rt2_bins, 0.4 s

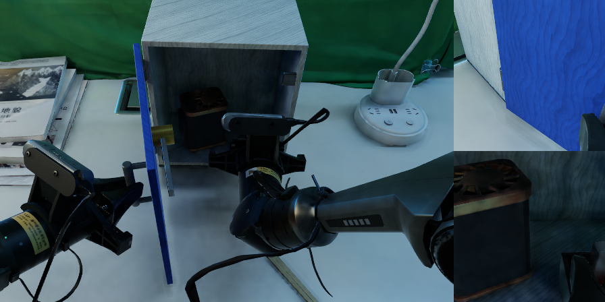R 464 -22 67, 95 -2 -31, -2 -100 -1, 31. L 323 155 110, 75 -58 -33, -61 -79 0, 12. Camera 7 41 516, 69 -3 -72, -1 -100 3

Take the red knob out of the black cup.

0 134 128 126 128 128 128 193 128 128 128 128 128 128 234
